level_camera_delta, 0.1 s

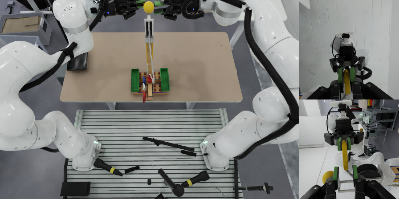R 27 500 637, -98 0 -18, 0 100 -1, 27. L -34 499 668, 99 1 17, 1 -100 1, 12. Camera 1043, -1 91 41, 100 1 0

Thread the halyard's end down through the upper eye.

R500500500500500500499 L502500509500500499488
